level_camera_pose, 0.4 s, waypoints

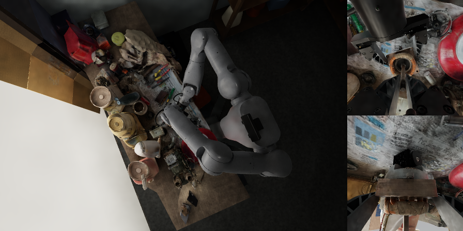R -4 1272 127, -43 57 -70, 85 0 -52, 75. L -11 1182 116, -1 100 0, 67 0 -74, 8. Camera 1352, 0 99 12, 100 0 0
R499818282457557430585500448075 L497795279499600500567500426008

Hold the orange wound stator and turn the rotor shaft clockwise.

R499818282457557430585500448034 L497795279500600500506500400000
